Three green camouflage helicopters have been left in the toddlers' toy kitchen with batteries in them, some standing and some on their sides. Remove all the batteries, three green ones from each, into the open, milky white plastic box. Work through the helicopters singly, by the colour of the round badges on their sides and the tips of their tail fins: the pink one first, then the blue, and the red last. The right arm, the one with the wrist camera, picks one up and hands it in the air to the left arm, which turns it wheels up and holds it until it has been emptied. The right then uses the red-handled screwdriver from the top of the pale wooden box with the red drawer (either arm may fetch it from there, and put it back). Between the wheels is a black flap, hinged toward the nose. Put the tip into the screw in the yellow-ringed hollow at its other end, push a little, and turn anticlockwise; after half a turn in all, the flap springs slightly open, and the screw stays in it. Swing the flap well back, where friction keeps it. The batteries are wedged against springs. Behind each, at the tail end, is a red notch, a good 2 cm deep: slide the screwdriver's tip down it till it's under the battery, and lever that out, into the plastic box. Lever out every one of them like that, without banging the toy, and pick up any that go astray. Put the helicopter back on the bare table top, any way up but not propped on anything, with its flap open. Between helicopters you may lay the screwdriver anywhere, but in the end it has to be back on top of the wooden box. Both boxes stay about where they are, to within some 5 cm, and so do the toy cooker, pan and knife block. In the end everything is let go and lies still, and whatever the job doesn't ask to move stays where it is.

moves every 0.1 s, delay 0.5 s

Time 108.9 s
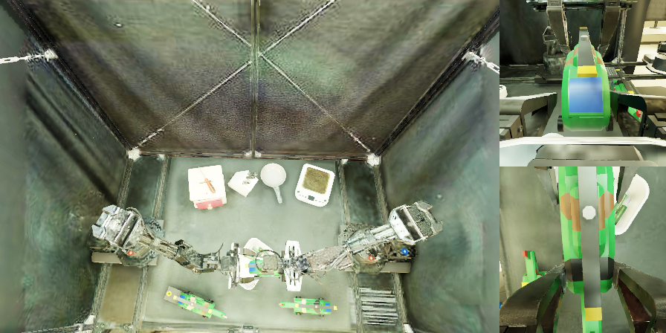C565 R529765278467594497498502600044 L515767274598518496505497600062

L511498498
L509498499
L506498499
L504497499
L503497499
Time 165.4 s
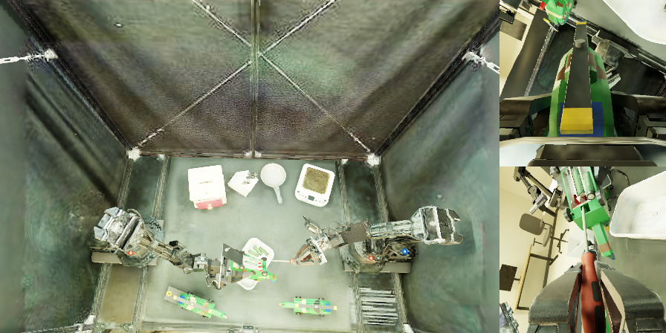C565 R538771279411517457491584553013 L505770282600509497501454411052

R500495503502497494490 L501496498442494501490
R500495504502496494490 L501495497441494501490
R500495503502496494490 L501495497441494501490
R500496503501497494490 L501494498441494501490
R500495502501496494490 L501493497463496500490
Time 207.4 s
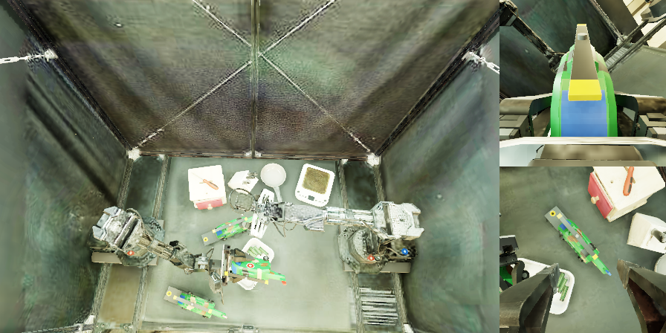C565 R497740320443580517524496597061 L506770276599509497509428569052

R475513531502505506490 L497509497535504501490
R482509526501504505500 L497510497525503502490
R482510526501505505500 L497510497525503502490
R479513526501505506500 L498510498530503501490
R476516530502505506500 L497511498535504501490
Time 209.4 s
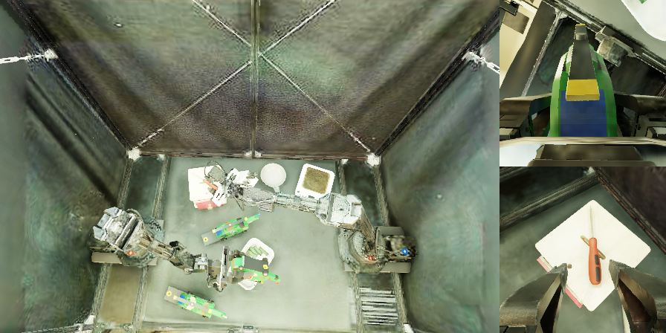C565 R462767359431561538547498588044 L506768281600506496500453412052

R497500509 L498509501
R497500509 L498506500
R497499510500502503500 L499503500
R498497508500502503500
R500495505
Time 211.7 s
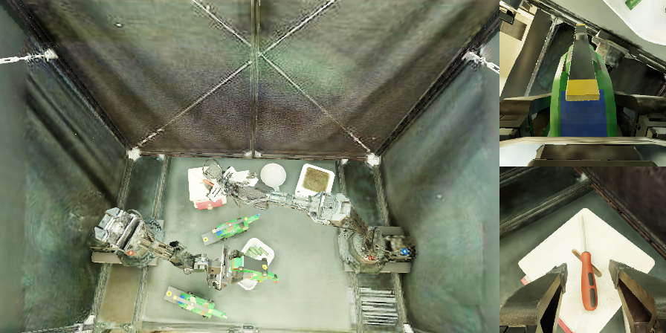C565 R457773366430557542551499586044 L506770282600509497501458409052

R489515507500498500500
R488526508
R490532509500498498500
R492531506
R493527504
R495523502
R497520501
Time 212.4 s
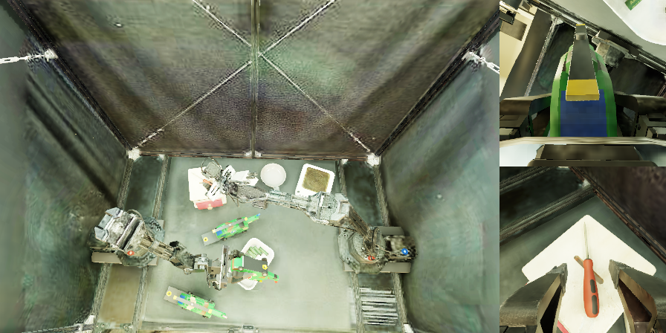C565 R454773367428555542550500587044 L506770282600509497501458409052

R498520501
R499521501
R500522501
R500522501
R501522501
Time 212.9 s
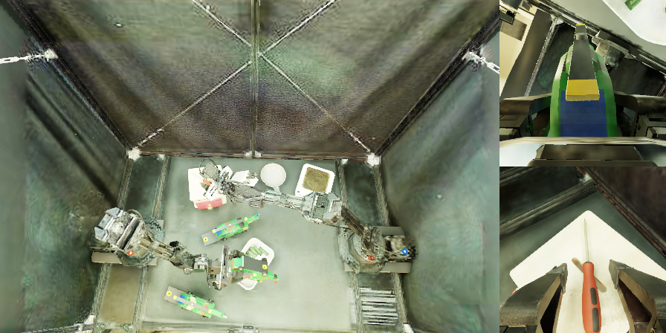C565 R452779369428556541549499587044 L506770282600509497501458409052

R502521500
R502520499
R503519500499500497500
R502520499499499497500
R502521499499499497500
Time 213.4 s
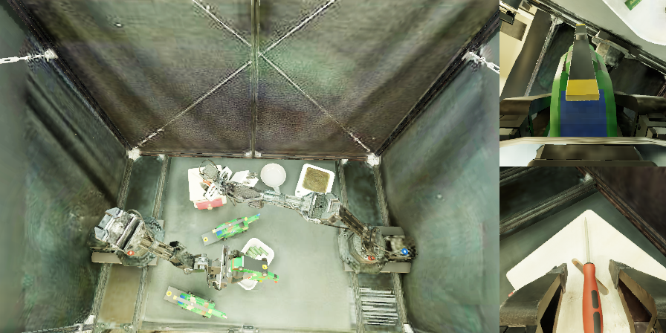C565 R451781369427555541549499587044 L506770282600509497501458409052

R502515500
R502509500
R501504500
hold
hold
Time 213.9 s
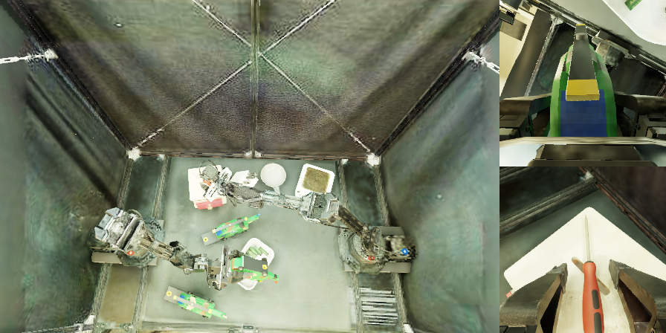C565 R451783369427555541548499587044 L506770282600509497501458409052

hold
hold
hold
hold
hold
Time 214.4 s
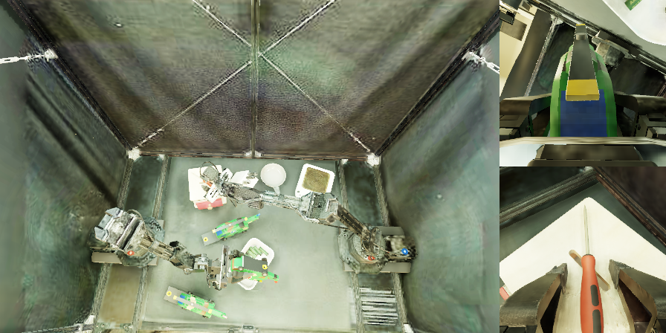C565 R451786369428556540548499588044 L506770282600509497501458409052

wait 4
R500501500500500500460
R500500501500501500460
R500500500500501500470
R500500500500500500487
R500500500500500500487
R500500500500500500487
R504487496498501500490
R508474494
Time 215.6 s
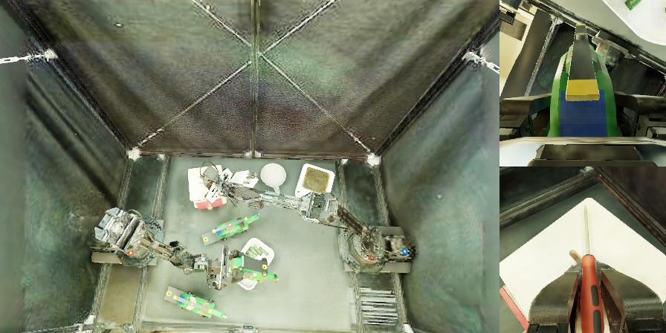C565 R451786369428556540548499588013 L506770282600509497501458409052

R515468486492505501490
R518462479486508504490
R519465474482510505490
R517470471481510505490
R517476470481510504490
R518478471481510504490
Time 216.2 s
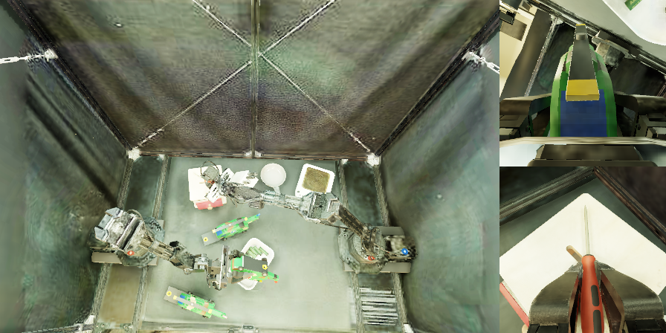C565 R454785369430559540550500587013 L506770282600509497501458409052

R518478471481511504490
R518478472481511503490
R518479471481510503490
R518480471481509503490
R518480471480509503490
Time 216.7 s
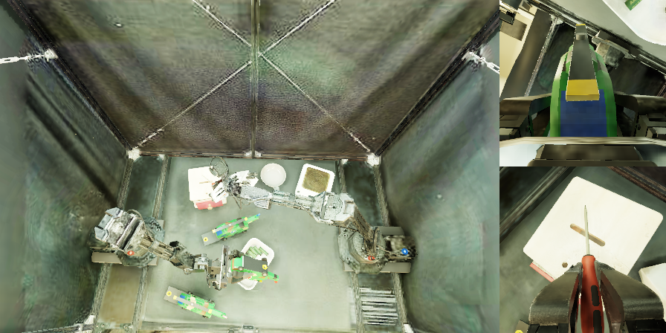C565 R463778359435568535564523573013 L506770282600509497501458409052

R519481471480510503490
R519481471480510502490
R519482471480509502490
R519482471480509502490
R519482472480509502490
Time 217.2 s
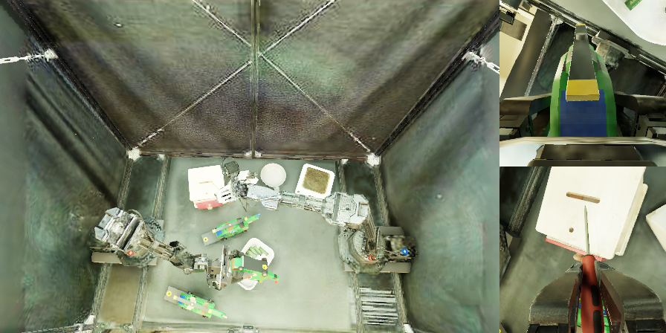C565 R472773348440576525575543550013 L506770282600509497501458409052

R520484473480509501490
R520484473480509501490
R520484474480509501490
R521485476480509501490
R521486476480509501490
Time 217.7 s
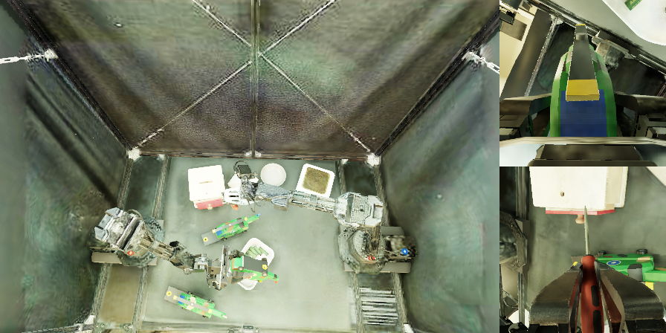C565 R480767336442581511581555520013 L506770282600509497501458409052

R521486477479509501490
R521486476479508500490
R522487477479508500490
R521487476479508500490
R521488476478508500490
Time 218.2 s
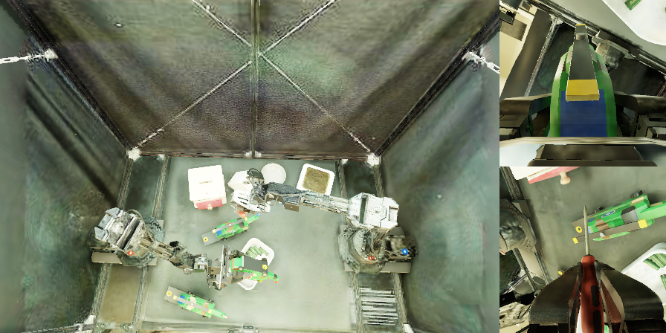C565 R488762323443582494582556490013 L506770282600509497501458409052

R521488475478508500490
R521488475478507499490
R521488474477507499490
R521490475477506499490
R521489475477506499490
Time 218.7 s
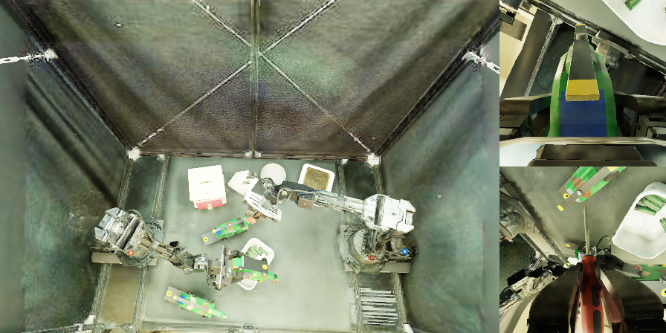C565 R497755312442578476579548462013 L506770282600509497501458409052

R521489475477506499490
R521489475477506499490
R521490475477506499490
R513494483484504499490
R511496484485503499490
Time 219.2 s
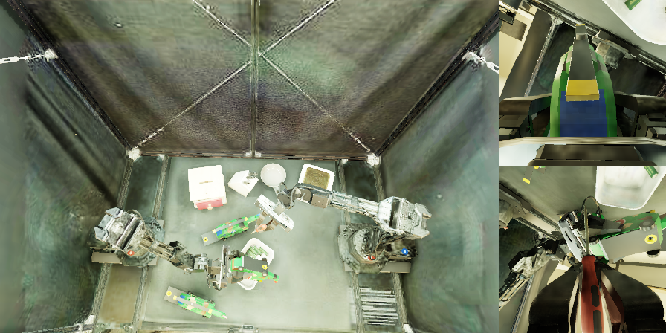C565 R506749302439568458574530440013 L506770282600509497501458409052

R511497485485503499490
R511497484485502499490
R507499489489501499490
R503503490492501499490
R500507491494501499490
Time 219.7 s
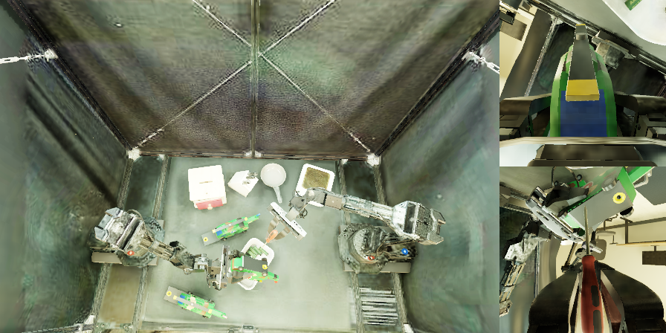C565 R514743293436554446569510429013 L506770282600509497501458409052

R499508491495501500490
R499508490496500500490
R499508489495500499490
R499507490495500499490
R499507490496500499490
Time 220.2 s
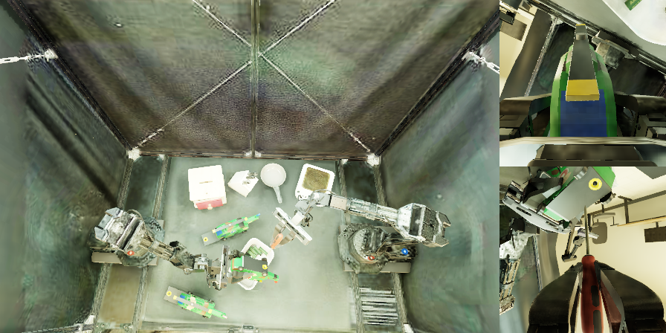C565 R518741288435546440567499426013 L506770282600509497501458409052

R499506492497500499490
R499506494
R499504496
R499504496
R499503496
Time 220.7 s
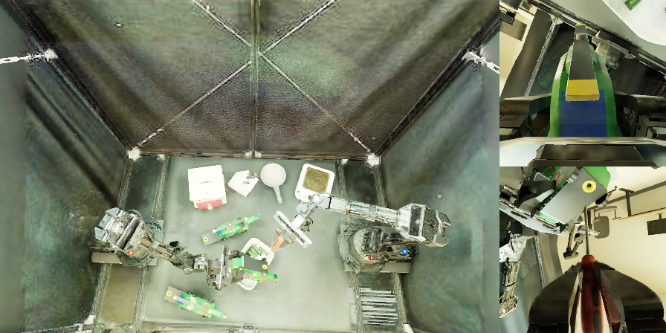C565 R518743286434543439566495425013 L506770282600509497501458409052

R499503496
R499503497
R500503498
R500502499
hold
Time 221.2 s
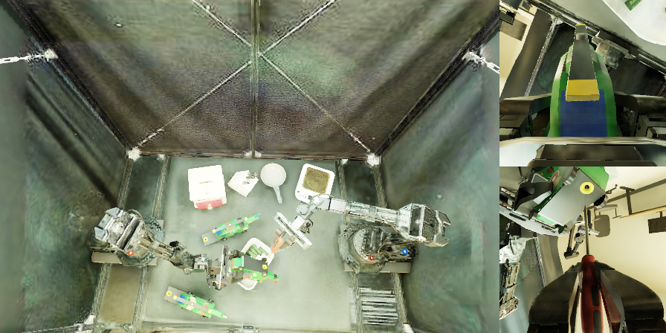C565 R518744285433542439566494425013 L506770282600509497501458409052

hold
hold
R501505499500501503490
R503510498499502504490
R503511498498503504490
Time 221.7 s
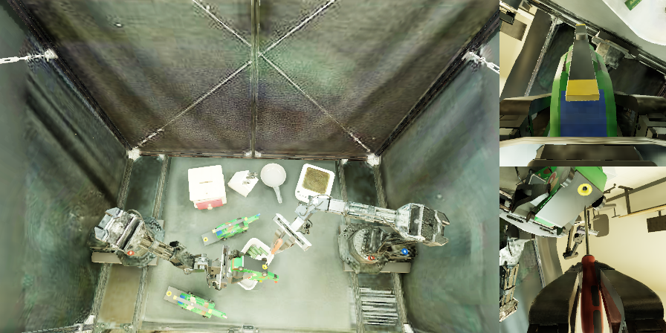C565 R518744284434542438566493425013 L506770282600509497501458409052

R503509498498503504490
R502504498499502503490
R501503497
R499503497
R498505497
R498506497
R499505498
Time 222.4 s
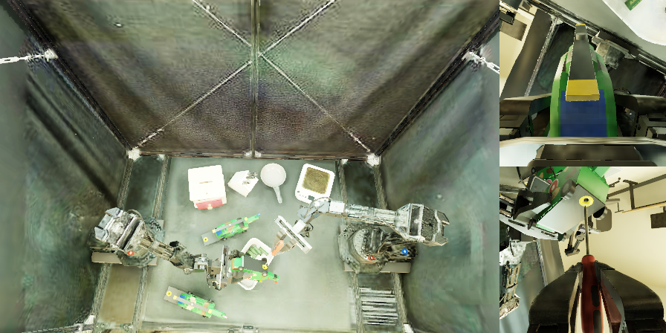C565 R518749284430538439564495423013 L506770282600509497501458409052

R500502498
hold
hold
hold
R499504498
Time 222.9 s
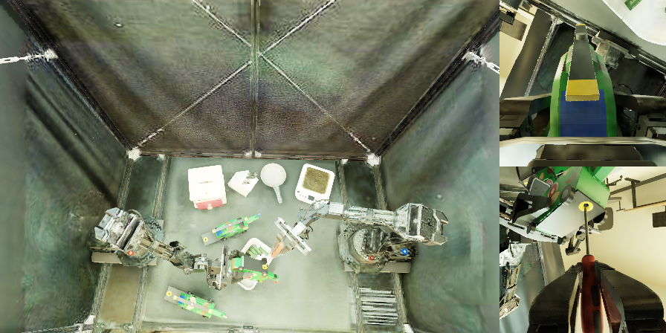C565 R518750282429537440564496423013 L506770282600509497501458409052

R497507496499500501490
R497506496
R499503498503493504490
R500501500507486507490
R500500500508481509490
R500499501509480510490
R501499501509480510490 L501499501
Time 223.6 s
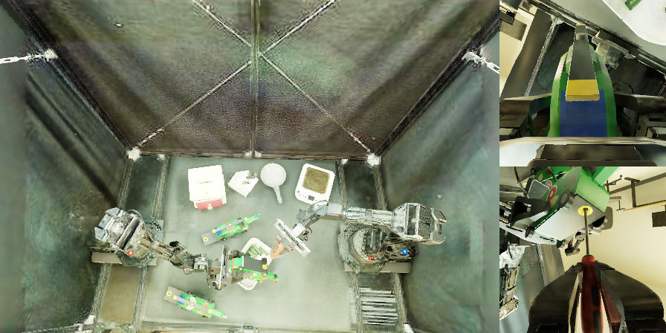C565 R517752281429536439564496423013 L506770281600509496501458409052

R500499501509480510490
R500498501509479511490
R501498501509479511490
R501498501510480510490
R501498501510480510490
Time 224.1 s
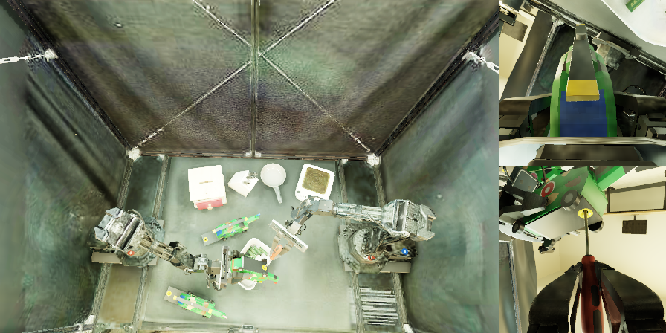C565 R518753280439534428579511439013 L506771281599509496500458409052

R501498500510479511490
R501499500510479511490
R501498500510479511490
R501498500510479511490
R501498499510479511490
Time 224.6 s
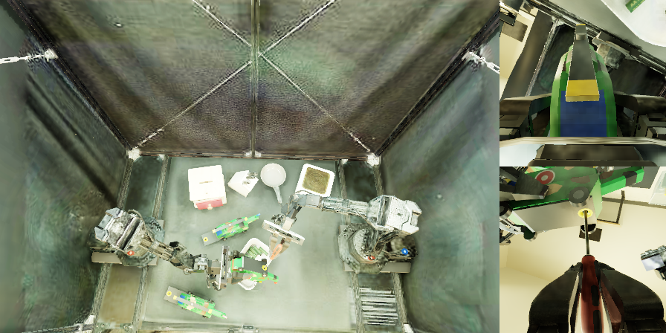C565 R520754280457536417589531467013 L506771281599509496500458409052

R501497500510479511490
R501498500510479511490
R501497500510479511490
R501498499510479511490
R501498499510479511490
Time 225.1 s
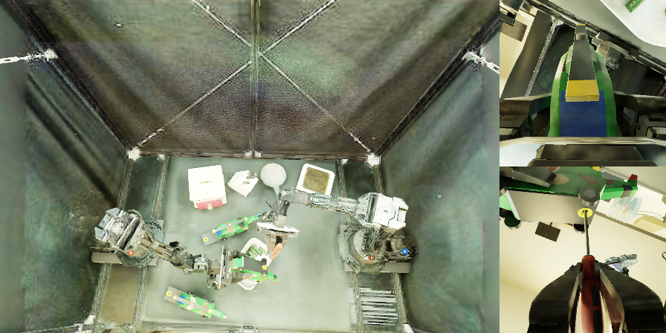C565 R522755281477542412588548500013 L506771281599509496501458409052

R501497499510479511490
R502497499511479511490
R501497500511479511490
R501497500511479511490
R501497500510479511490
